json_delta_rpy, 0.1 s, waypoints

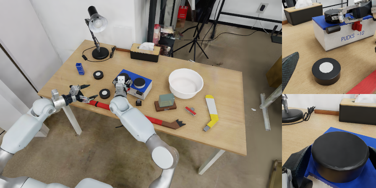R 751 150 115, 92 27 -28, 28 -96 1, 78. L 584 283 130, 78 -58 -22, -60 -80 0, 99. Camera 30 -184 952, 58 17 -79, 28 -96 0

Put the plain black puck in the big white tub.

{"right": {"position": {"x": -0.2, "y": 1.1, "z": 0.4}, "rotation": {"roll": 0.2, "pitch": 0.1, "yaw": 0.0}, "grip": 0.36}, "left": {"position": {"x": 0.0, "y": 0.0, "z": -0.1}, "rotation": {"roll": 0.1, "pitch": 0.0, "yaw": 0.0}}}
